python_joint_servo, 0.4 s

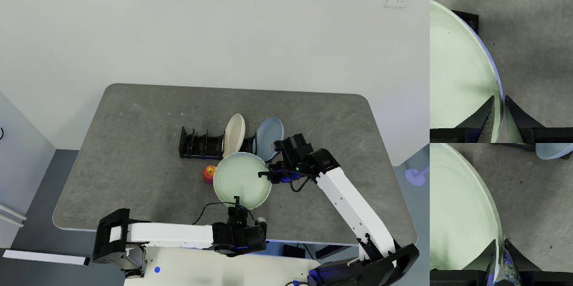R joints 28 85 85 -67 -11 15, 286 -119 204, 23 34 -91, 28 -92 -27, 5. L joints -81 93 66 -39 -46 22, 186 -26 149, 75 -18 -64, -65 -5 -76, 10. Camera -92 44 959, 55 4 -84, 9 -100 1
right.servo_j([0.493, 1.479, 1.481, -1.174, -0.185, 0.264])
right.gripper.move(0.005)
left.servo_j([-1.409, 1.616, 1.154, -0.676, -0.807, 0.382])
left.gripper.move(0.010)

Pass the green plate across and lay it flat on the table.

right.servo_j([0.492, 1.480, 1.481, -1.174, -0.171, 0.265])
right.gripper.move(0.000)
left.servo_j([-1.405, 1.616, 1.159, -0.683, -0.797, 0.381])
left.gripper.move(0.026)
